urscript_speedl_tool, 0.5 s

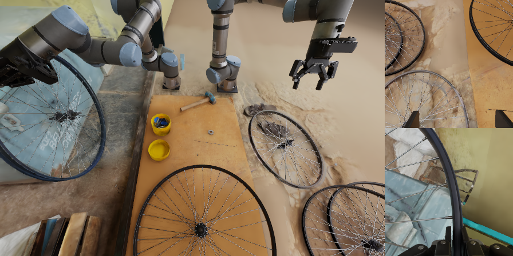R -570 294 341, -77 35 -54, -10 -89 -44, 14. L 452 384 465, -1 88 -47, -100 1 5, 88. Camera 831, 2 81 58, 100 -3 0

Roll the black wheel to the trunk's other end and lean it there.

speedl(in_tool([0.087, 0.029, 0.064, 0.12, -0.09, -0.14]), a=5) # right
rq_move(255) # right
speedl(in_tool([0.000, 0.000, 0.000, 0.00, 0.00, 0.00]), a=5) # left
rq_move(0) # left
